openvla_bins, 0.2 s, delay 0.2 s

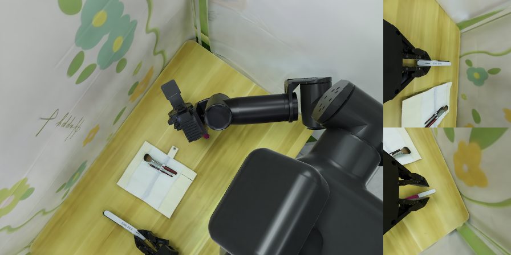R -42 -61 1226, -13 -20 97, 89 -46 3, 35. L -186 388 1251, -71 -39 59, 54 -84 9, 18. Camera 1316, 1 -9 -100

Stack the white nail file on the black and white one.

126 126 128 128 128 128 89 128 128 128 128 128 128 0
